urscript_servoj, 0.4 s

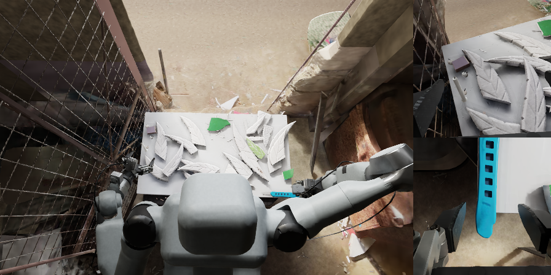R joints -109 -35 -2 113 29 13 -5, 161 -398 53, -1 24 -97, 100 2 -1, 58. L joints 119 -73 -70 -135 -25 28 35, 298 323 216, 78 -24 -58, -28 -96 2, 100. Camera 6 13 1389, 31 2 -95, 3 -100 -1
servoj([-1.9092, -0.6116, -0.0324, 1.9734, 0.5142, 0.2228, -0.0804]) # right
rq_move(107) # right
servoj([2.0696, -1.2672, -1.2288, -2.3595, -0.4301, 0.4923, 0.6131]) # left
rq_move(0) # left

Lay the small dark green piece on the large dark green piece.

servoj([-1.9437, -0.7173, 0.1157, 1.9121, 0.4957, 0.2707, -0.1895]) # right
rq_move(105) # right
